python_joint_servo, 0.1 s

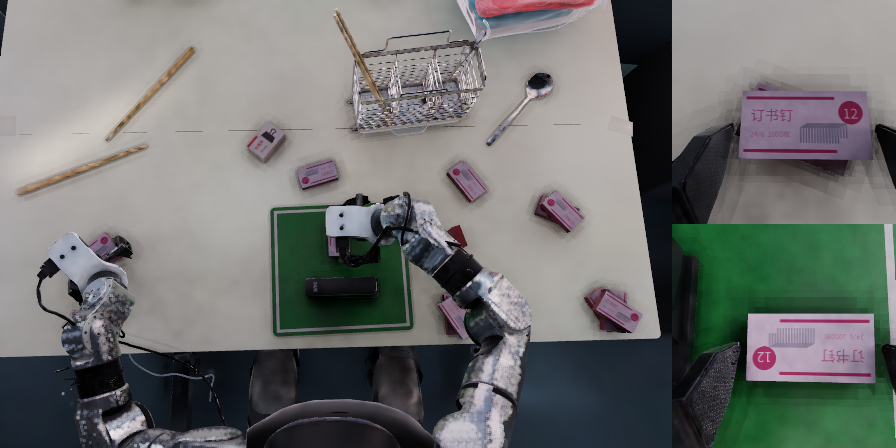R joints -59 -34 56 17 19 31 59, 306 -14 20, -1 58 -81, 100 2 0, 79. L joints -5 53 17 4 -80 47 45, 276 401 31, 53 47 -70, 66 -75 0, 81. Camera 149 7 863, 21 -1 -98, -1 -100 1
right.servo_j([-1.036, -0.593, 0.984, 0.300, 0.327, 0.533, 1.032])
right.gripper.move(0.079)
left.servo_j([-0.084, 0.928, 0.297, 0.071, -1.404, 0.828, 0.779])
left.gripper.move(0.081)

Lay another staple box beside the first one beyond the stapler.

right.servo_j([-1.084, -0.677, 0.947, 0.144, 0.365, 0.656, 1.074])
right.gripper.move(0.080)
left.servo_j([-0.084, 0.928, 0.297, 0.069, -1.404, 0.828, 0.779])
left.gripper.move(0.082)
